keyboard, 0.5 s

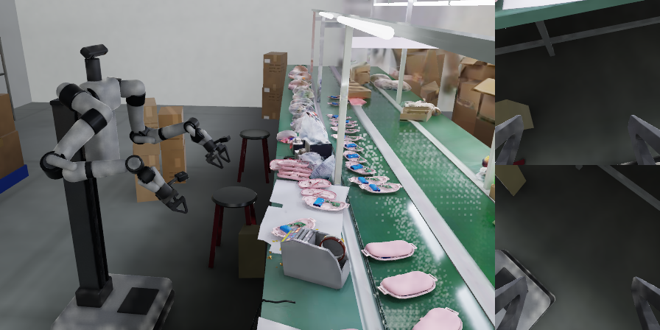R -267 745 1561, 51 79 34, 57 -1 -82, 89. L -112 726 2015, 64 74 -21, -32 0 -95, 89. Base. Camera 842, 0 34 94, 100 0 0

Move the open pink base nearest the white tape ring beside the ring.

B 24 0 0.0
